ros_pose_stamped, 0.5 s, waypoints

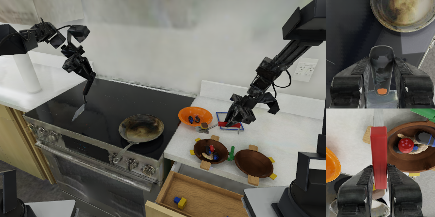R 409 -287 123, 8 35 -93, -100 8 -5, 16. L 561 251 280, 10 -55 -83, -99 1 -12, 28. Camera -186 16 596, 84 -6 -54, -8 -100 0
right_pose: {position: {x: 0.4091, y: -0.2874, z: 0.1235}, orientation: {x: -0.669, y: 0.720, z: 0.105, w: 0.152}}
right_gripper: {position: 0.0159}
left_pose: {position: {x: 0.5613, y: 0.2512, z: 0.2797}, orientation: {x: 0.661, y: -0.692, z: 0.242, w: 0.160}}
left_gripper: {position: 0.0276}

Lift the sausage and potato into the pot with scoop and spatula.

right_pose: {position: {x: 0.3703, y: -0.3587, z: 0.1097}, orientation: {x: -0.682, y: 0.714, z: 0.101, w: 0.122}}
right_gripper: {position: 0.0000}
left_pose: {position: {x: 0.5698, y: 0.2613, z: 0.2283}, orientation: {x: 0.665, y: -0.731, z: 0.142, w: 0.059}}
left_gripper: {position: 0.0000}
